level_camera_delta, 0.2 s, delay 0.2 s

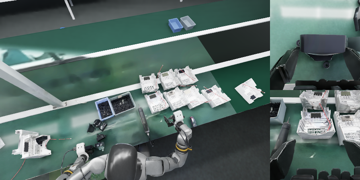R 257 858 216, -29 61 73, 94 4 34, 82. L -312 1011 -1, -5 89 46, 96 -9 28, 70. Camera 1031, 2 91 42, 100 -2 0

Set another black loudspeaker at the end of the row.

R500500500 L497496508504500501502
